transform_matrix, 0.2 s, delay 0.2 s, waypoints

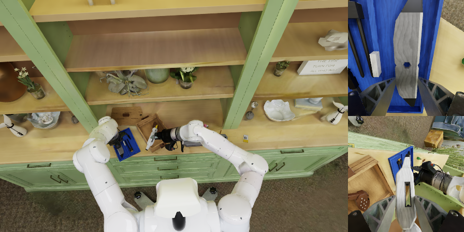R 471 106 197, 25 76 -60, -22 65 73, 30. L 542 374 16, 16 8 -98, -44 90 0, 33. Camera -85 4 1265, 54 -2 -84, -7 -100 -2
right matrix: -0.944 -0.218 0.250 0.471 0.050 0.650 0.758 0.106 -0.327 0.728 -0.603 0.197; gripper: 0.030
left matrix: -0.887 -0.435 0.157 0.542 -0.428 0.900 0.079 0.374 -0.176 0.003 -0.984 0.016; gripper: 0.033

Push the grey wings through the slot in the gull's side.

right matrix: -0.947 -0.207 0.247 0.471 0.056 0.649 0.759 0.106 -0.318 0.732 -0.603 0.197; gripper: 0.000
left matrix: -0.889 -0.425 0.167 0.542 -0.418 0.905 0.079 0.374 -0.185 0.001 -0.983 0.039; gripper: 0.000
